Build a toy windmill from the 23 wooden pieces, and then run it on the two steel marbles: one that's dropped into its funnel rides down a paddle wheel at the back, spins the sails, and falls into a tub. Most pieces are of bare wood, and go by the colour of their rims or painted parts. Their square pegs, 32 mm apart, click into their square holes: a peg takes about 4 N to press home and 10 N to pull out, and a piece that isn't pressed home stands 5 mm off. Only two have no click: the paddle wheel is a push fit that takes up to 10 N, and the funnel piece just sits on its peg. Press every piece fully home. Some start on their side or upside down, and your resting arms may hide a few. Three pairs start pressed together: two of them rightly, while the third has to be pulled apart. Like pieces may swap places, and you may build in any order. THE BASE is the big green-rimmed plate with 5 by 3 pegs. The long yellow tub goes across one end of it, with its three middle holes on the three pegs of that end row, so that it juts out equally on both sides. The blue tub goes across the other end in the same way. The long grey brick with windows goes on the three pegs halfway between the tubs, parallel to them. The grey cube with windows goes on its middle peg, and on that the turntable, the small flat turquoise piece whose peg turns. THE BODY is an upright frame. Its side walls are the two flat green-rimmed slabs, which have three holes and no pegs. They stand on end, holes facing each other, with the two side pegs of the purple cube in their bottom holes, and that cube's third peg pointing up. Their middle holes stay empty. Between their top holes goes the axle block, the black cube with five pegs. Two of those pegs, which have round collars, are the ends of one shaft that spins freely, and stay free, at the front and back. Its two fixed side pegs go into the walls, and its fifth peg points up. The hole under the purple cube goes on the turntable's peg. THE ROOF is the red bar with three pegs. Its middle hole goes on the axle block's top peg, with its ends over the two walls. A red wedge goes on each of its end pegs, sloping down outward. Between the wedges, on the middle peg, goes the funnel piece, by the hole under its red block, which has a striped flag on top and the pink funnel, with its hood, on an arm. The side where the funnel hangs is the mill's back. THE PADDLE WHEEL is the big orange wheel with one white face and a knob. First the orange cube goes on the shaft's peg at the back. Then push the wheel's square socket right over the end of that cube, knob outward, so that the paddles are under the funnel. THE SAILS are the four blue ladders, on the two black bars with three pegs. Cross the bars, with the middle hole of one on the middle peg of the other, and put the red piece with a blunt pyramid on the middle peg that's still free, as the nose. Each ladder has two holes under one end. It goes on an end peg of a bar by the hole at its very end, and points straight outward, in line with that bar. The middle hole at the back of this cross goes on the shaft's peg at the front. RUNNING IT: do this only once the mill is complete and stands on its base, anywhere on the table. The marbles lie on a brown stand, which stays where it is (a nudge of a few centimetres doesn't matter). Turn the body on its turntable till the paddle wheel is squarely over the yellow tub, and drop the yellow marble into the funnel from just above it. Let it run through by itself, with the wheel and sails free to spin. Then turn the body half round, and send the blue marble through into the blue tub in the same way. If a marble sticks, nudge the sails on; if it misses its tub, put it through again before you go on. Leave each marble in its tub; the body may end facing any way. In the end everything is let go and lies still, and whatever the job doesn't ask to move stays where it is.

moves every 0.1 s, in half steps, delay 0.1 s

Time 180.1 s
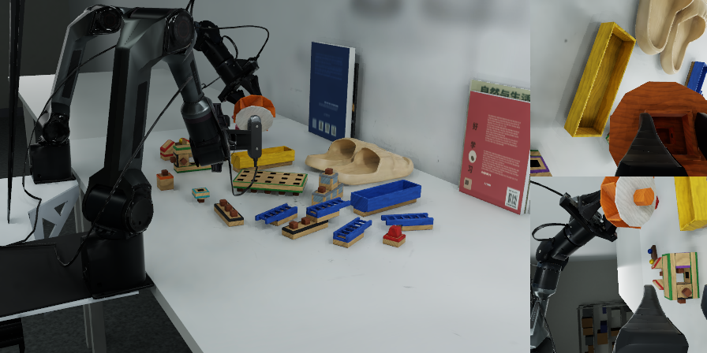C518 R473582574499513599498599487040 L495577623556573460561432459038

L448496430451490505490
L450500431451490505490
L450504431452492503490
L450508431452492503490
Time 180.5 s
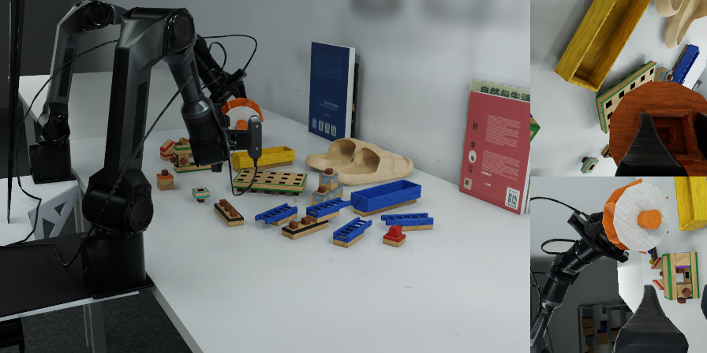C518 R473582574499513599498599487040 L486581612556563447567427484038

L452508434454492502490
L466498452467494499490
L470494461470494497490
L473494464473494496490
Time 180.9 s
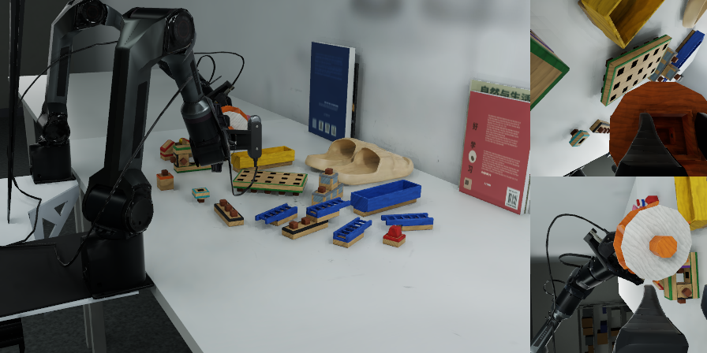C518 R473582574499513599498599487040 L480585604558554439569428503038

L472496466475494497490
L478492472478496496490
L481488475482496496490
L484484479483498494490
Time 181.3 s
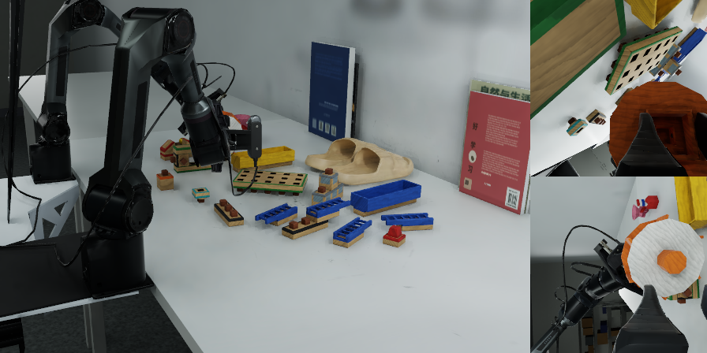C518 R473582574499513599498599487040 L476588600561549437570430514038

L485484481485498495490
L486484482485498495490
L488482483487500494490
L488482483487500494490
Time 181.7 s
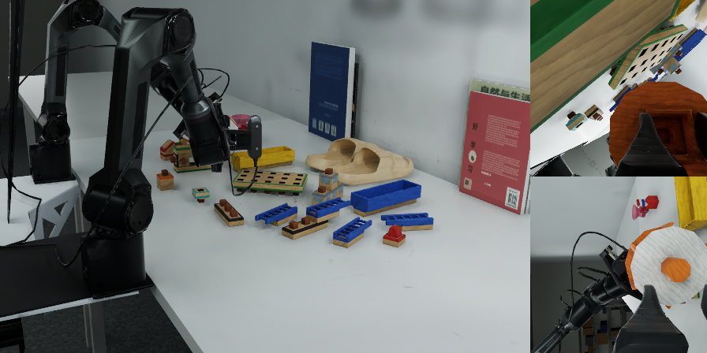C518 R473582574499513599498599487040 L474589599563546437570432520038

L487484485487498494490
L491482487489500495490
L495478488492502494490
L498476490495504493490
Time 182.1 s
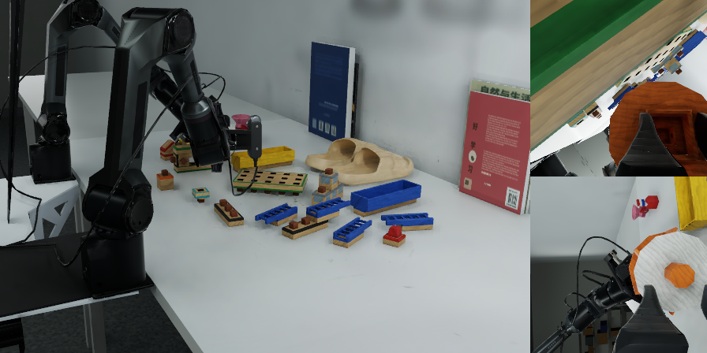C518 R473582574499513599498599487040 L472591598564544437570433525038

L498476490495504493490
L498476490495504493490
L498476490495504493490
L497480492496504496490
L497488496
